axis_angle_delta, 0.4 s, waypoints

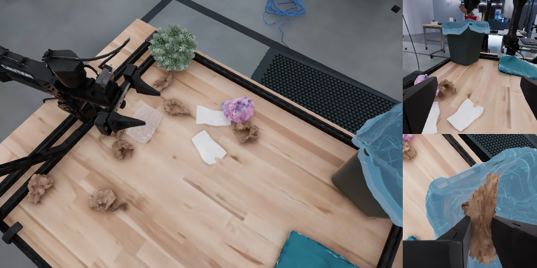R 253 -278 287, 28 24 -93, 75 -66 5, 18. L 65 225 183, 29 -96 -2, -95 -29 5, 80. Camera -110 -60 710, 33 25 -91, 57 -82 -1

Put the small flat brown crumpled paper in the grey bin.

right position: 3.6 -4.6 -9.4; rotation: -0.15 0.41 -0.90 26.1; gripper: 1.1
left rotation: 0.42 0.05 -0.91 0.1
